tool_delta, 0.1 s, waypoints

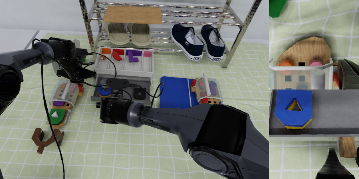R -44 547 379, 2 80 59, 100 2 -7, 31. L -205 537 480, 1 97 24, 100 0 -4, 0. Camera 579, 2 77 64, 100 -2 0

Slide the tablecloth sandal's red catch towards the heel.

R527499441500501500502 L482500496500501499500
